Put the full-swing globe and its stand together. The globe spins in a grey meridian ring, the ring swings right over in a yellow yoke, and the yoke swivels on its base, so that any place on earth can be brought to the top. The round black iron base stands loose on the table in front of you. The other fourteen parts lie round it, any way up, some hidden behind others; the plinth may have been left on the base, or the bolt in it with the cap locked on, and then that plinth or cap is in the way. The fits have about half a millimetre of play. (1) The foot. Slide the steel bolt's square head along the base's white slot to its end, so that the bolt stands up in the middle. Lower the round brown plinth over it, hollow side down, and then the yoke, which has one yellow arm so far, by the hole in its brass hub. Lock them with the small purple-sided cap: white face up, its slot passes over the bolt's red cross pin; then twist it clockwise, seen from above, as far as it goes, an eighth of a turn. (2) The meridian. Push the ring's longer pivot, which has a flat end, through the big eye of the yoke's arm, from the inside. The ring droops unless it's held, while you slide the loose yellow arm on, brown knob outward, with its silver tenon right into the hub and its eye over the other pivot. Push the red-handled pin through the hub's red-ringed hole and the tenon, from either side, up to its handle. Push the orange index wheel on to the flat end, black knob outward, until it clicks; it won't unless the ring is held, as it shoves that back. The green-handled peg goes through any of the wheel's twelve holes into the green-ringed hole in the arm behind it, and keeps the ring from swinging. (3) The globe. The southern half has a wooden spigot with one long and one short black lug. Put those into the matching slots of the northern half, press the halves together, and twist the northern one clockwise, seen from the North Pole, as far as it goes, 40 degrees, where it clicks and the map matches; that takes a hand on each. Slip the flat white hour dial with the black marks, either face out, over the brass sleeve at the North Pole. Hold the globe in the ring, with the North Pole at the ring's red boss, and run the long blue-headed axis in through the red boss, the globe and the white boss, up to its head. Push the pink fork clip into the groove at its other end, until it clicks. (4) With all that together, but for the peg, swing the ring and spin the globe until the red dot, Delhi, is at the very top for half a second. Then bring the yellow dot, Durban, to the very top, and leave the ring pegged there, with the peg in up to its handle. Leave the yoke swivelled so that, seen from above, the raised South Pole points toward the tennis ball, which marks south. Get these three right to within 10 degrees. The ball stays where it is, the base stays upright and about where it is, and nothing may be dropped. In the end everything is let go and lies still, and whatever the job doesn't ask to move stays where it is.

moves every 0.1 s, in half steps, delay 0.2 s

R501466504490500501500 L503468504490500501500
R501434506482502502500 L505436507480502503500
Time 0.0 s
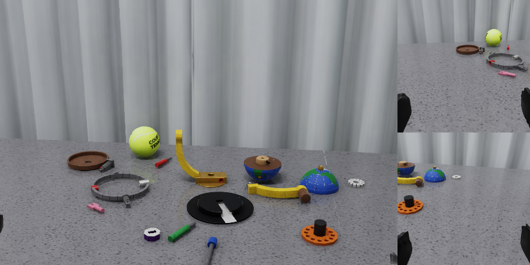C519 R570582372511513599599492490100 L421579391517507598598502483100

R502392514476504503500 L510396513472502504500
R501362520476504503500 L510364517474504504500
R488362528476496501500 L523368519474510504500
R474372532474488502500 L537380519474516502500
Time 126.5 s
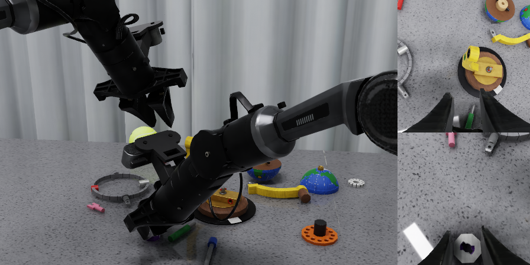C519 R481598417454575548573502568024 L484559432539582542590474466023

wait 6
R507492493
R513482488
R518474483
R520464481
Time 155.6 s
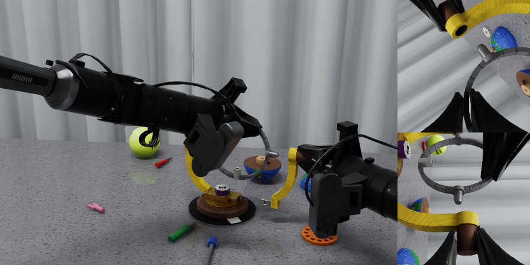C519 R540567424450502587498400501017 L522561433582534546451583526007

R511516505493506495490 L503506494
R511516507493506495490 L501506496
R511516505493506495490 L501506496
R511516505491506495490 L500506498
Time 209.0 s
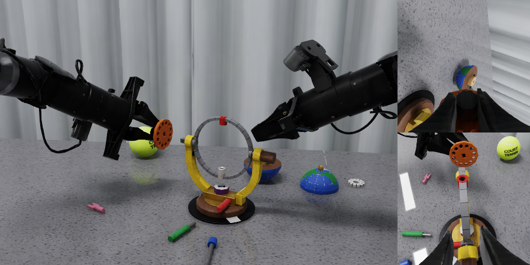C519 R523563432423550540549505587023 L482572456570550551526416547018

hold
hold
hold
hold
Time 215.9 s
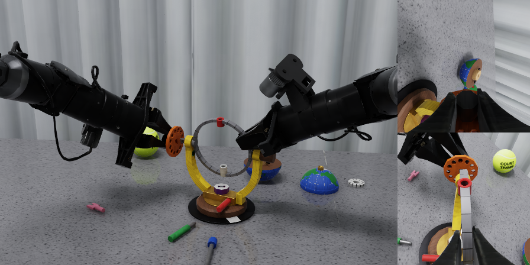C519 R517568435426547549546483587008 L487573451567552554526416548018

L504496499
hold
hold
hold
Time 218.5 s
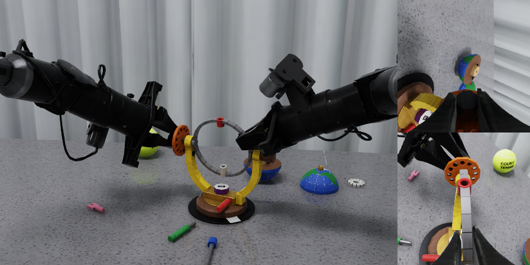C519 R517568435426547549546483587008 L490573450567552553524417550018

R498500500 L502502498
R494500503 L504502497
R492500503 L506502497
R491500505 L507502495
R491500505 L505502495
R492500503 L504502497
R492500503
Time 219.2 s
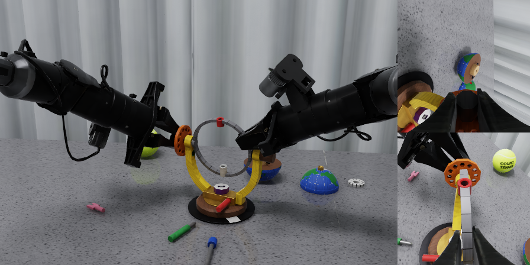C519 R517568435426547549547483587008 L491572449567552554524417550018

R492500503
R494500503
R494500503
R494500503 L500504498
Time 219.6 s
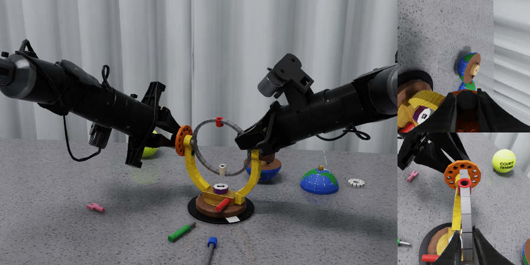C519 R517568436427547549547483587008 L491572449567552554524417550018

R496500501 L502502498
L501502496
L501502496
L501502496
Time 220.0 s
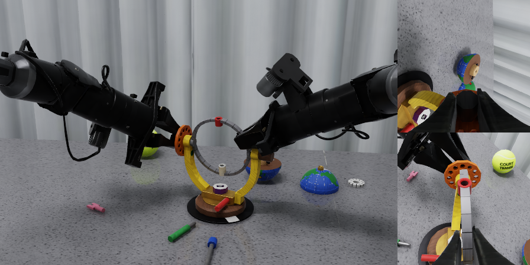C519 R516568436427547549546482587008 L491572450566551554524417550018

L501502496
L501502496
R500498500500500500493 L500504500
R504496499501502496493 L498504502499500496490
R504496499
R504498499
R504498499
R504498499
R504498499
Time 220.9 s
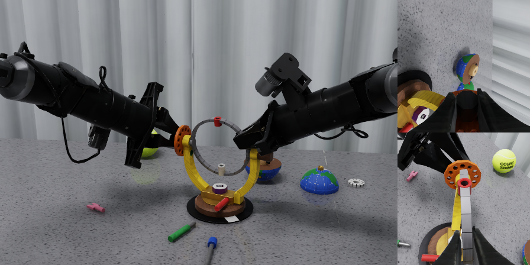C519 R516568436427548549547482587008 L490573450567550554522416550018

R506498499
R506498499
R506498499
R506498499
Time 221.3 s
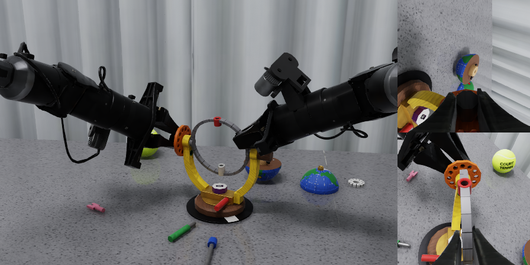C519 R516568436427548549547482587008 L490573450567550554522416550018

R504498499
R504498499
R504498499
R504498499
R504498499 L502500500498500500514
R504500499 L502500500500500502512
L500500500500500502509
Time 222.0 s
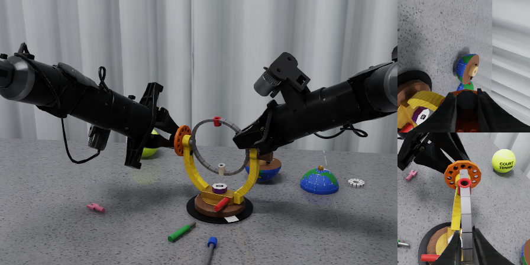C519 R516568436428548549547481587008 L490573450567550554522416550019

L497498505
L495496505
L495494507
L481484495
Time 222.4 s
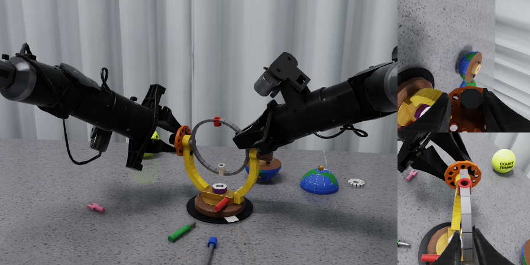C519 R516568436428548549547481587008 L491573449567551553523417550029

L467472482
L458466473
L454468472
L467482480
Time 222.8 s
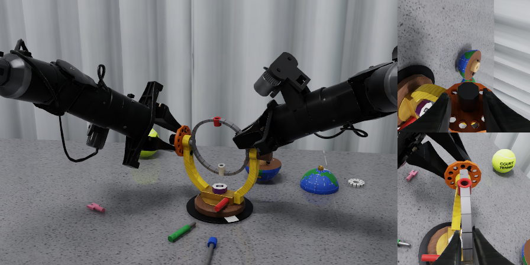C519 R516568436428548549547481587008 L489571447568551553524417550029

L481496491
L490504497
L492506499
L492506499
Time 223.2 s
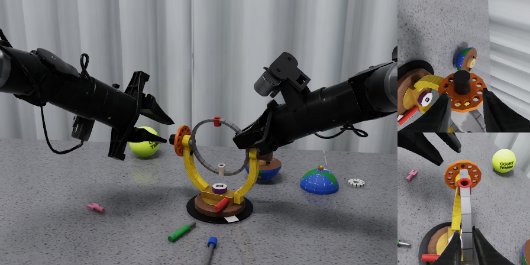C519 R516568436428548549547481587008 L485567445568550554523416549029

L492504499
L494504501
L496500501
hold
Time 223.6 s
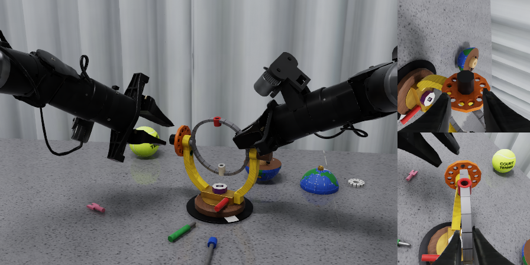C519 R516568436428548549547481587008 L485568444567551554524416550029

hold
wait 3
R500500500491504505493
R500500500481510511493
R500498500476514515493
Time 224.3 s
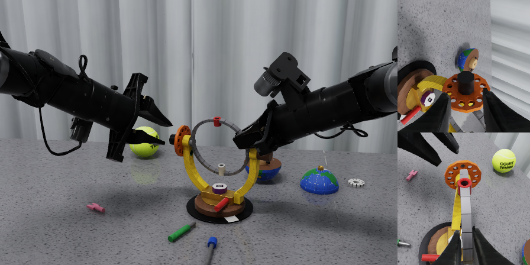C519 R516568436428548549547482586008 L485568444567551554523416550029

R500498500474514518493
R500498502474514518493
R500498502472514518493
R502498502472516520493
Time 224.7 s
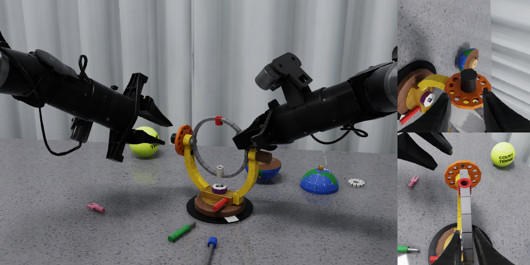C519 R516568435427548549554496584008 L485568444567551554523416550029

R502500502474516520493
R503500504475516522493
R503502504475516522493
R502502502473516524493
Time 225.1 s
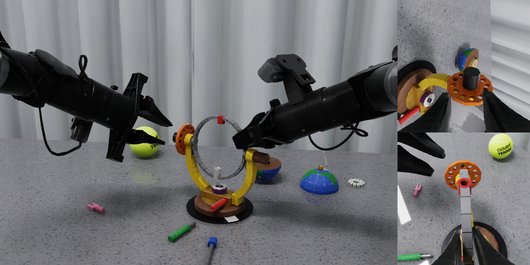C519 R516568435427548548560513579008 L485568444567551554523416550029

R502502502473516526493
R502502502473516526493
R502502502475516526493
R502502502476516528493
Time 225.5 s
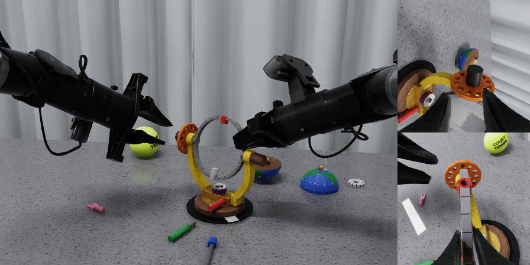C519 R515569434426546549565530570008 L485568444567551554523417550029

R502502502476516528493
R502502502482512519493
R502502502491506511493
R502500502497502505493
